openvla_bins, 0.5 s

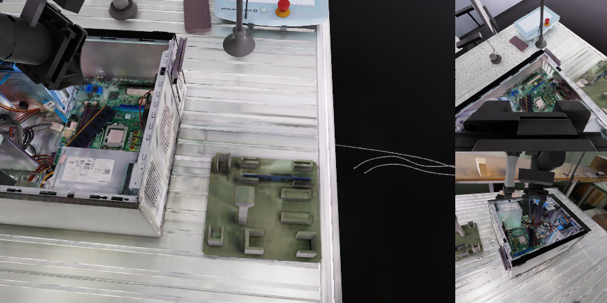R -259 -125 583, 33 -12 94, 76 62 -19, 28. Camera 676, -2 -45 -89

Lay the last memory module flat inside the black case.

176 137 117 134 148 157 101
